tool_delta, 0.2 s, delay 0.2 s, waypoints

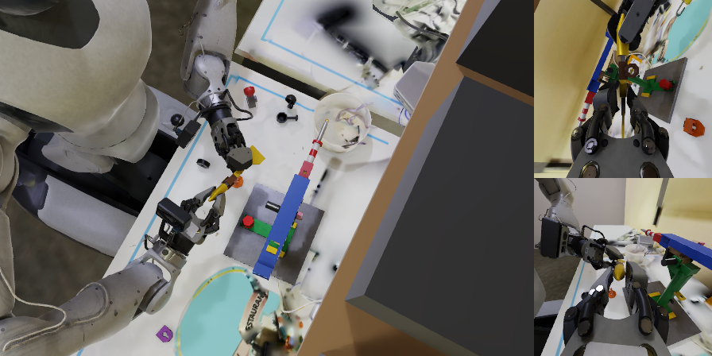R -105 993 267, 59 -8 80, 80 -4 -60, 20. L -64 1028 333, 35 1 -94, -46 87 -17, 12. Camera 1199, 0 96 29, 100 0 0

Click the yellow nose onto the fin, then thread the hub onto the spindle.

R498499507502500501480 L505500501500501500488
